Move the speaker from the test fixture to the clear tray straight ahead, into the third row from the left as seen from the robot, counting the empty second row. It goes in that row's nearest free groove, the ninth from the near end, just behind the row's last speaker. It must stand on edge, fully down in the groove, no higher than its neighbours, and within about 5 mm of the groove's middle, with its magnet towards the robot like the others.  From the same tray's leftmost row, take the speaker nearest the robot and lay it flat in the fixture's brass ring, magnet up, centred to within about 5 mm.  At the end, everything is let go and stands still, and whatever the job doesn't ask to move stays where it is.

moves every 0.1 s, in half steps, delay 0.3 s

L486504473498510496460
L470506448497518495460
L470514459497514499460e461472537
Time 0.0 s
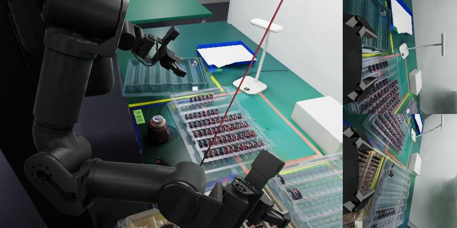C539 R561649344564559549562498422107e444608339 L516648503581558511512503401107e390606480

L470514457499514498464e463470546
L467510445500522496478
L459518436496522497488
L458516438497520495500
L457516435497522495500e469468527
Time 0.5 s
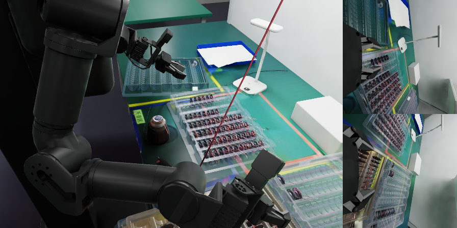C539 R561649344564559549562498422107e444608339 L511648494585553500500501400050e382600486

L457518435496524497500e475470529
L457516435498524496500
L458514434497522495500
L458514434495522496500
L459514436497522495500
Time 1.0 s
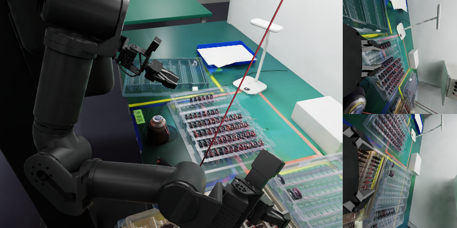C539 R561649344564559549562498422107e444608339 L503650478586548482480499402043e374593492

L459514436497524495500
L459514436497522495500
L460512437497522495500
L462512441498520496500
L468510451498518496500
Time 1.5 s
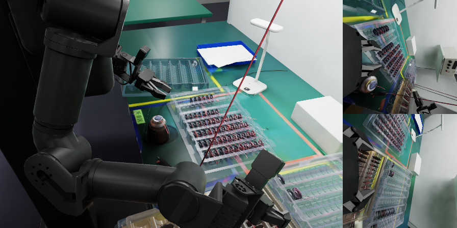C539 R561649344564559549562498422107e444608339 L493652462584541464461499408043e372589495

L475506461498514496500
L481506469498510496500
L486504473498510496500
L489504479499508498500
L492502484499506498500
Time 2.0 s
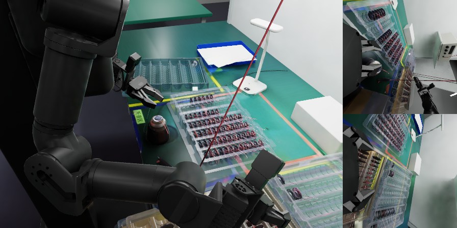C539 R561649344564559549562498422107e444608339 L486654449579537451448499415043e372589497

L492502484499506498500
L492502484502506499500
L493502486501506497500
L493500486
L494502489
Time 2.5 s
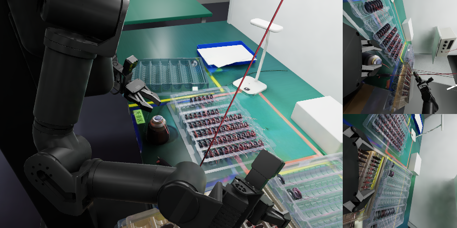C539 R561649344564559549562498422107e444608339 L483655445577535447443499418043e372589497

L499500494
hold
hold
hold
hold
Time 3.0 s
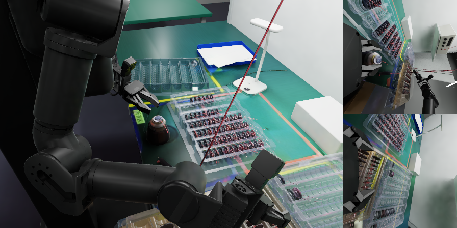C539 R561649344564559549562498422107e444608339 L482655443576534445441500419043e373590497

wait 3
L508504489
L514506479
L512504485
L511504487
L510506488
L511506487
L511506490
L507504492
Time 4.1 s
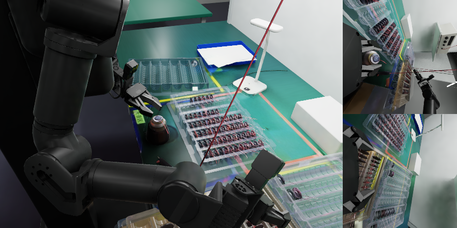C539 R561649344564559549562498422107e444608339 L484656439576534445441500419043e374592494

L504508495
L505512497
L504510498
L502504499
hold
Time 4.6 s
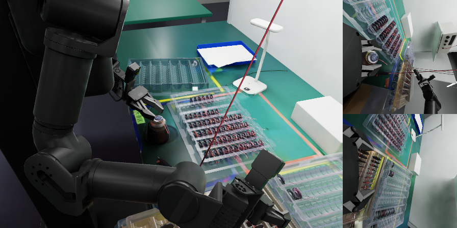C539 R561649344564559549562498422107e444608339 L486658437576535445441500419043e376594493

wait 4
L502502499
L502504499
L502506499
L500508500
L500506500
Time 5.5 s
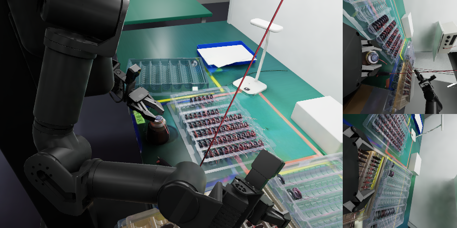C539 R561649344564559549562498422107e444608339 L486659436576534445441500419043e376595492

L498504501
L498504501
L498504501
L498504501
L498504501
L498504501
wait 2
L498502501500502500488
L498502501500502500488
L501502502500500500492
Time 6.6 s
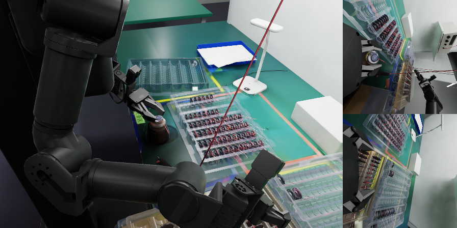C539 R561649344564559549562498422107e444608339 L487660436576534445441500419043e377595492

L501502502500500500493
L501502502501500502493
L501502502501500502493
hold
hold
hold
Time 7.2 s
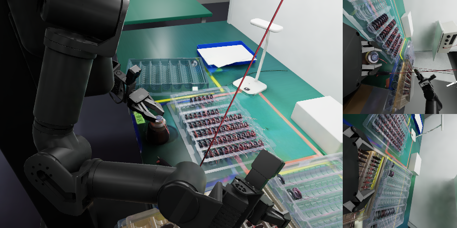C539 R561649344564559549562498422107e444608339 L487659436576534444441500420039e377595492

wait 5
L501498502
L500494500
L499490503
L499488503
L492490506
L487494509
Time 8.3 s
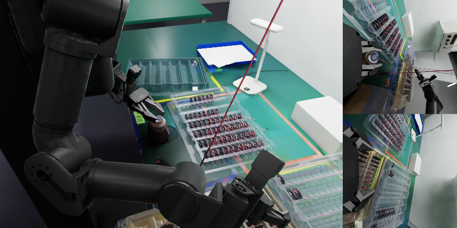C539 R561649344564559549562498422107e444608339 L487659436575535444441500419039e377595492

L486494512
L489496510
L489498508
L490500507
L495502503
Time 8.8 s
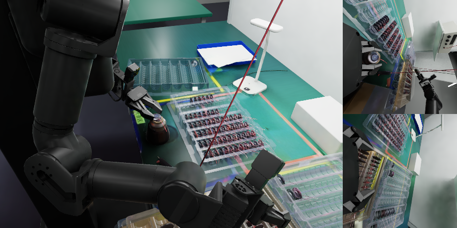C539 R561649344564559549562498422107e444608339 L485659437575535444441500420039e375594493

L498502501
hold
hold
hold
hold
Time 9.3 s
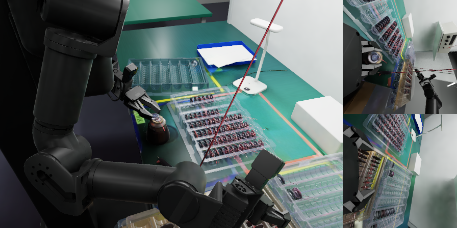C539 R561649344564559549562498422107e444608339 L483659439576535444441500420039e375593494

L500500500499500498514
L500500500500500500508
L503498501500500500505
L504494498
hold
hold
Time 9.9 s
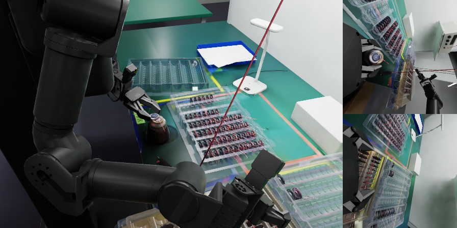C539 R561649344564559549562498422107e444608339 L482660439575535444441500420047e375593494

L492498506
L486496512
L479504516494500492500
L481508515488500486500
L486516512494500492500
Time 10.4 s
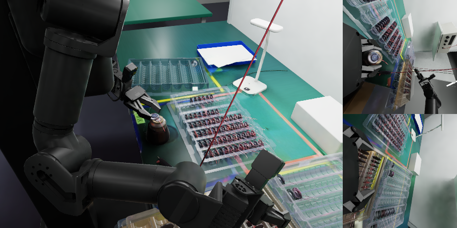C539 R561649344564559549562498422107e444608339 L482659439576534444441500420047e375593494

L492510506493500490500
L491506505490500485500
L489514506490500485500
L497510504494500492500
L497510504494502492500
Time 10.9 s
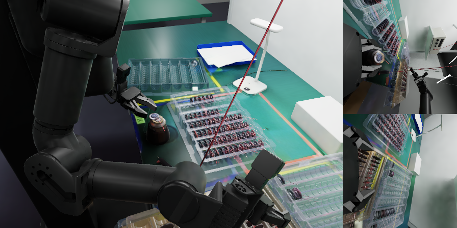C539 R561649344564559549562498422107e444608339 L479659442579521442441500419047e377594495

L495504503490502485500
L493512504492500489500
L501508502459496521500
L502502499426494553500
L493498488415498563500
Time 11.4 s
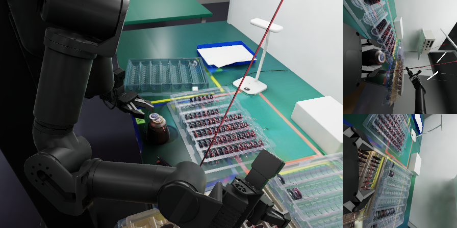C539 R561649344564559549562498422107e444608339 L476661444580507441440500420047e382599494

L488496486413500562500
L490494489415498561500
L493496490417498562500
L494494492418498559500
L495496498418496559500
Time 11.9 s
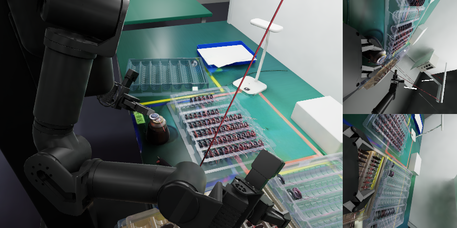C539 R561649344564559549562498422107e444608339 L478662445581505442464426443047e382598499

L498496501454498533500
L501496502492502506500
hold
hold
hold
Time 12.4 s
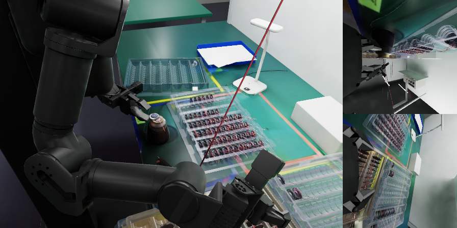C539 R561649344564559549562498422107e444608339 L476662443581506441505400497047e382595505

hold
L505502497500500500467
L510502493500500500467
L511500492500500500478
L511500490500500500495
L510500488
